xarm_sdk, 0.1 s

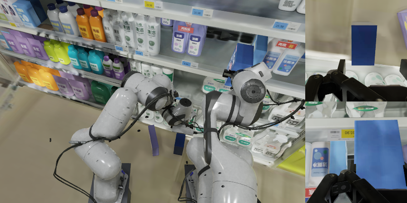R 329 -361 903, 78 -22 -58, 30 95 4, 69. L 360 -161 297, -2 -1 -100, 20 98 -1, 89. Camera -319 -20 1559, 60 4 -80, 3 -100 -3
right.set_servo_cartesian([329.0, -360.5, 902.7, 175.8, 54.3, 159.3])
right.set_gripper_position(656)
left.set_servo_cartesian([359.7, -160.8, 297.4, -179.4, -1.0, 168.5])
left.set_gripper_position(850)

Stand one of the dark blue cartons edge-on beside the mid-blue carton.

right.set_servo_cartesian([323.5, -369.7, 905.5, 179.7, 55.2, 161.0])
right.set_gripper_position(273)
left.set_servo_cartesian([362.9, -160.1, 284.2, -180.2, -0.1, 168.2])
